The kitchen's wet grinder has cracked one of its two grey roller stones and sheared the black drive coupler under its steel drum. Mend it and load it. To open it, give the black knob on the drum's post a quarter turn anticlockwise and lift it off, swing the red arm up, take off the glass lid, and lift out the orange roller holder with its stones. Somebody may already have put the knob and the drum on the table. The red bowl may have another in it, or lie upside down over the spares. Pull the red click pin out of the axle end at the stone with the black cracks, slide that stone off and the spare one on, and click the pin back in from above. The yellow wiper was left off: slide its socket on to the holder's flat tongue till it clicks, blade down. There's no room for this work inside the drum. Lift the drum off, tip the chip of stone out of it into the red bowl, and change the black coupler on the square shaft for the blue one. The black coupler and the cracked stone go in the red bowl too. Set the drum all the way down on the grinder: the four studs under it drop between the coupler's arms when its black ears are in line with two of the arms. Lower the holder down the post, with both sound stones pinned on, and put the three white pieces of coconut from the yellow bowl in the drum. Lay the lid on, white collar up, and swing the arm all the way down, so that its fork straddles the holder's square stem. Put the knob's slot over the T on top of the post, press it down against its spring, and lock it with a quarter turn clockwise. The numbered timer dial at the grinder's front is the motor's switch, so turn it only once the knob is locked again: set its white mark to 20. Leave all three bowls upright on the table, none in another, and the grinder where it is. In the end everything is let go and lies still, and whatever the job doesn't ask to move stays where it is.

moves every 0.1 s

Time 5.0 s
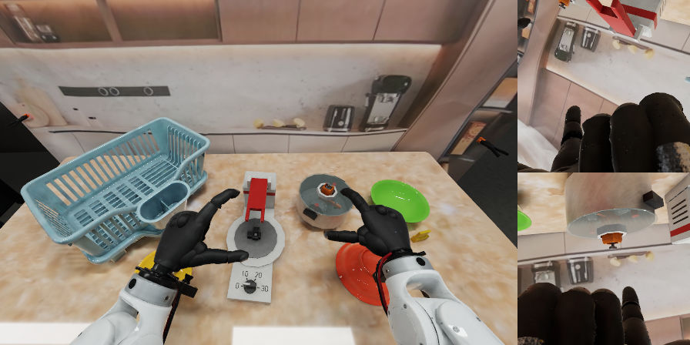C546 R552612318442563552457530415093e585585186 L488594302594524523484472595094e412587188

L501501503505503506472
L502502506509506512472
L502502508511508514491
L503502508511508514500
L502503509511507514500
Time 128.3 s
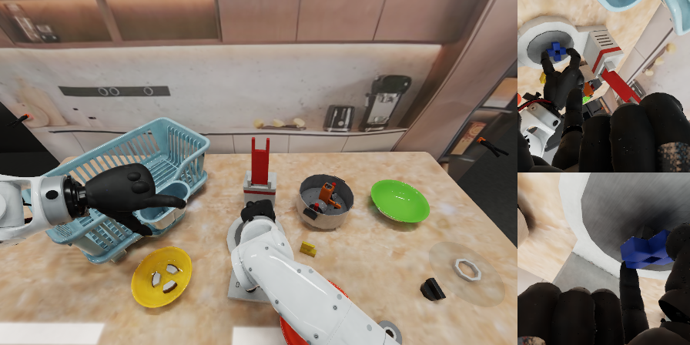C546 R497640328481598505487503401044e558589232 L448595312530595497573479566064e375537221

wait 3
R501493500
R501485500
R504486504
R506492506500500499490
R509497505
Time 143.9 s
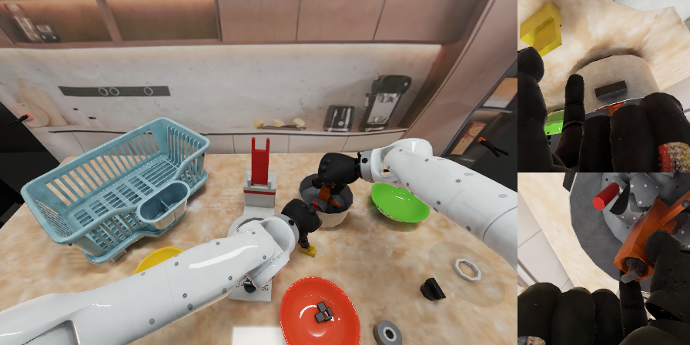C546 R553626354496600496575500434026e588555257 L534633318539591484539500592033e433579251

L504506500
L502504500
L501502499
hold
hold
L501511497500501500500
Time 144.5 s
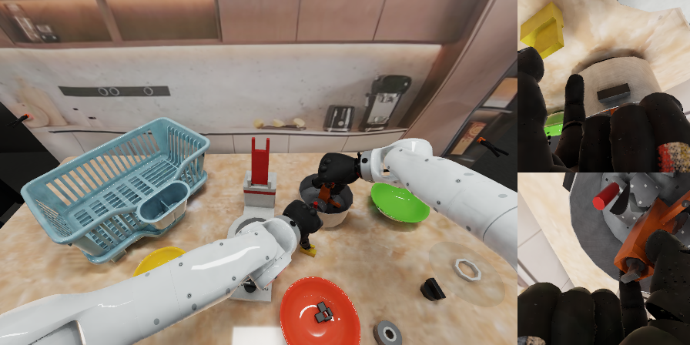C546 R553626354496600496575500434026e588555257 L535635318539591484539500592033e435579251

L502520495500502500500
L501523494499503501500
L500518495
L500514498
L500512498
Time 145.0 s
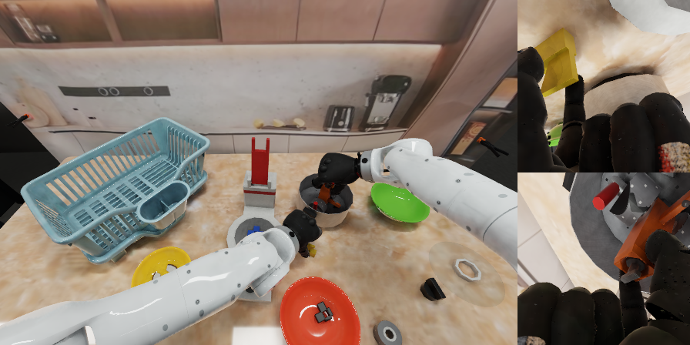C546 R553626354496600496575500434026e588555257 L535643316538591483541500591033e437581250

L500509499
L500508499
L501508499
L500508499
L500508499
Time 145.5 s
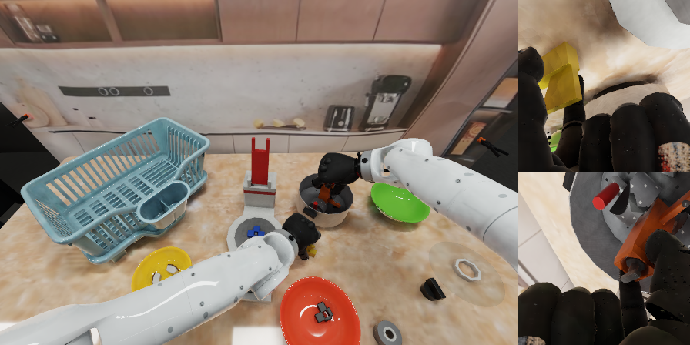C546 R553626354496600496575500434026e588555257 L535647316538591483541500591033e438581249

L500505500
L500502499
hold
hold
L500501499500501500467
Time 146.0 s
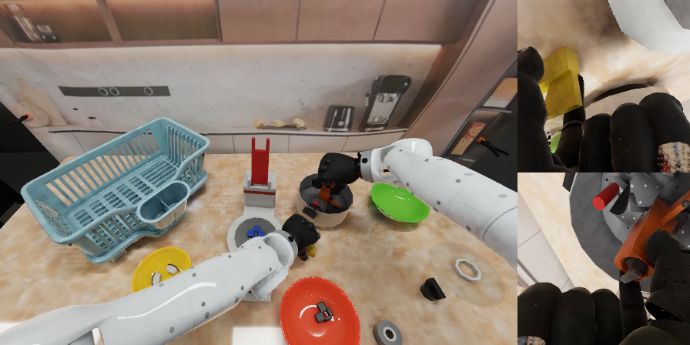C546 R553626354496600496575500434026e588555257 L535648316538591482541500591022e439581249

L500501499500501500467
L500500500500500500491
L500501500500500500491
L500501500500500500491
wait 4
R500480500 L500480500
R500460500 L500460500
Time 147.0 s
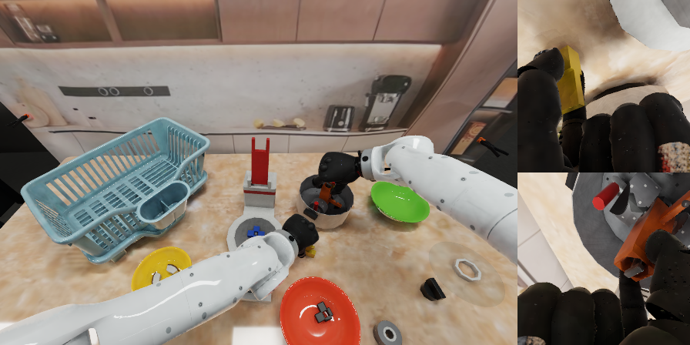C546 R553625353497600494575498434026e589554257 L535647315537591481542502591012e438581249

R499447503 L496455498497499493491
R498446503 L490464492492498487491
R499452502 L484482489490498487491
R500457502 L487489490491498488491
R500465502e510482500 L490494492493498490491
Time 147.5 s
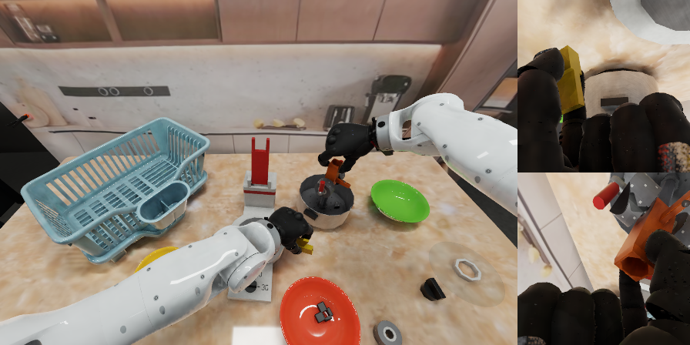C546 R552600353496600495575500434026e597548254 L529633311554579471539507592012e425581245

R491472492504501505490e518488489 L489495492492498489491
R486478481505501509490 L486495489490498487491
R487489481503500508490 L488496494493498491491
R485495481504501509490 L489496494493498491491
R480499476505502513490 L488494490491497488491
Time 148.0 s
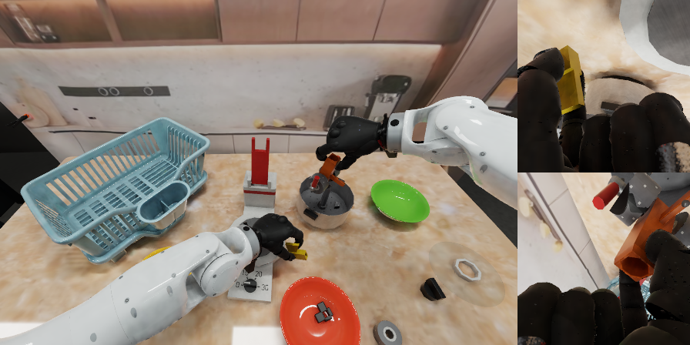C546 R546592346480598503572517432026e606547245 L523632305569561461538515591012e418583239

R483502477503500511490 L487497493493497491491
R482502477503500511490 L489495493493498490491
R479500475505502514490 L487493491491498488491
R483502477504501510490 L487497494493498491491
R483502476504501510490 L489496493494498491492
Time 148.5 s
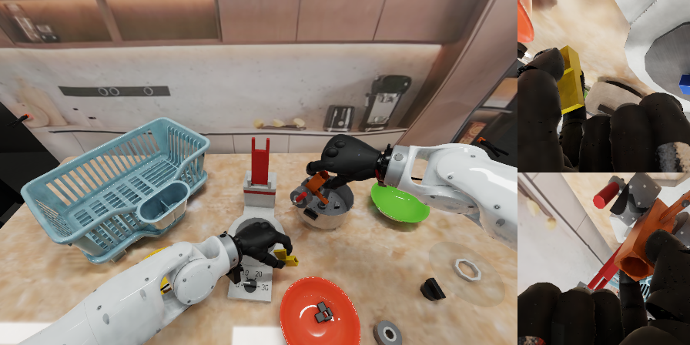C546 R536593334461591511565536433026e611551234 L517630301580542456538521590012e412583232

R479499475505502514490 L487495491491497488492
R483502477503501511490 L487497493493498491492
R483502477503501510490 L487496494493498491492
R480499475505502513490 L486494492491497488492
R482500477503501511490 L487498494493497491492
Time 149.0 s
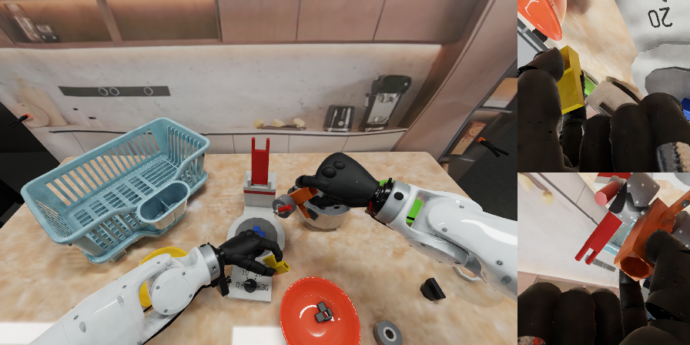C546 R527593324444581520554553435026e614553227 L512628296587520455540527588012e409583227

R482501477503501511490 L488497493493498491492
R480499475505502514490 L486494491491498489492
R482502477503500511490 L487497493493498492492
R481502476503500510490 L487497493493498491492e497502487
R478498474505502513490 L486494491490497488492e497502485
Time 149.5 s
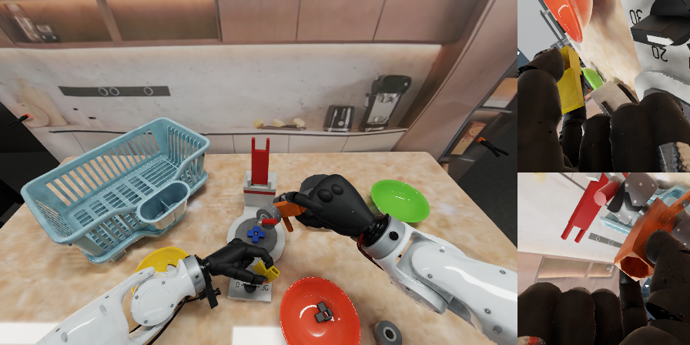C546 R518593313429564529538569439026e613558221 L505626291590495456542533584012e406584220

R480501476503501511490 L488497494492497491492
R481501476503501511490 L487496493493498492492
R479498475505502514490 L485493491491498489492
R480500477503500511490 L488497493493498491492
R482501478503501511490 L488497493493498491492
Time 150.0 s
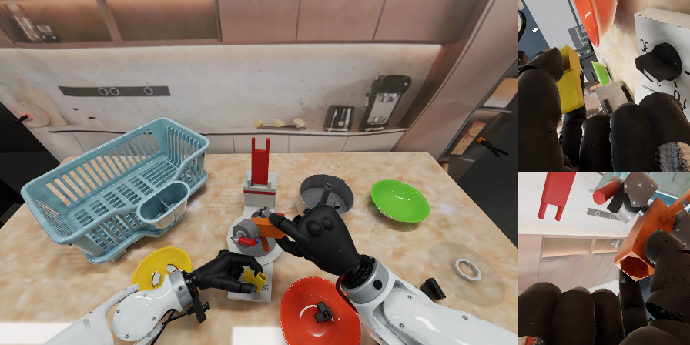C546 R508593301418546534521580444026e608567217 L499624287589473462546538580012e404584215

R480498476505502513490 L485494491491497489492
R481501477502501511490 L488497492493498492492
R484501481502501510490 L490496493494499492492
R485499482504502510490 L489494494493498491492
R485500481503501509490 L489497494493498493492
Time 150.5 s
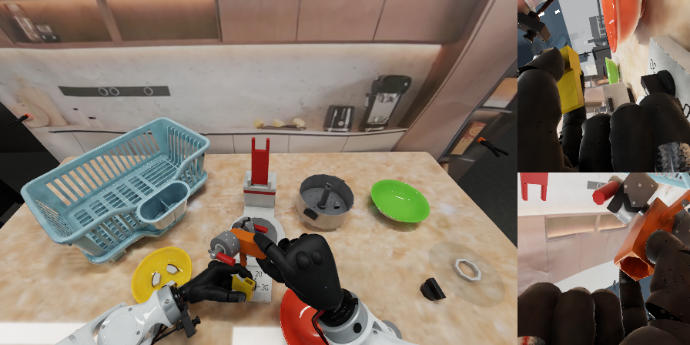C546 R499592291412526540503586449026e601576213 L493622282584454470550542576012e402583211

R489501486502501507490 L492497495495499495492
R494501493501500503490 L493493499497499495492
R498500498 L493490501497499495492
Re499502496 L494490502497499496492
Re498502496 L496491502498499497492
